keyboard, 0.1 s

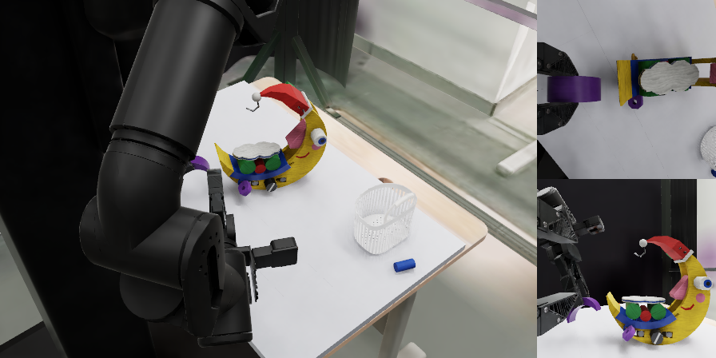R -97 723 759, -13 -1 99, -1 100 1, 67. L -173 797 913, 41 91 -10, 14 -17 -98, 34. Camera 898, 0 68 73, 100 0 0

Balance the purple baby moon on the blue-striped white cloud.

L> d6 r6 s5 k1 e1 l4 x34
